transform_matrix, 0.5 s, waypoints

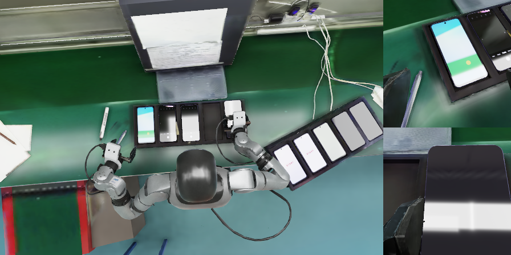R 273 -179 44, 80 3 -60, 4 -100 0, 75. L 162 277 164, 74 -34 -58, -37 -92 6, 80. Camera 40 26 1257, 15 -1 -99, -7 -100 0
right matrix: 0.597 0.037 0.802 0.273 0.019 -0.999 0.032 -0.179 0.802 -0.003 -0.597 0.044; gripper: 0.075
left matrix: 0.554 -0.375 0.743 0.162 -0.169 -0.925 -0.340 0.277 0.815 0.063 -0.576 0.164; gripper: 0.080

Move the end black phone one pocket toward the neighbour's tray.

right matrix: 0.598 0.022 0.801 0.274 0.014 -1.000 0.017 -0.182 0.801 0.001 -0.599 0.044; gripper: 0.062
left matrix: 0.554 -0.375 0.743 0.162 -0.170 -0.925 -0.340 0.277 0.815 0.062 -0.576 0.164
